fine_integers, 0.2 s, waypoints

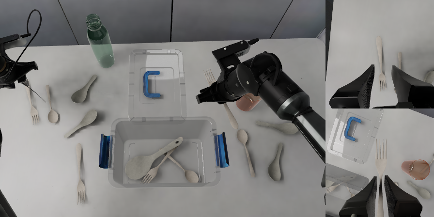R 364 -155 189, 29 10 -95, 31 -95 0, 15. L 478 435 86, 13 4 -99, 34 -94 1, 32. Camera 45 10 834, 40 -2 -92, -5 -100 0
36420,-15521,18912,-30173,-4839,-4660,1451,47827,43529,8645,-30709,-5320,-2085,3182

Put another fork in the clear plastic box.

35837,-14742,18958,-29997,-5777,-4622,0,47826,43537,7364,-30701,-5311,-1962,3164
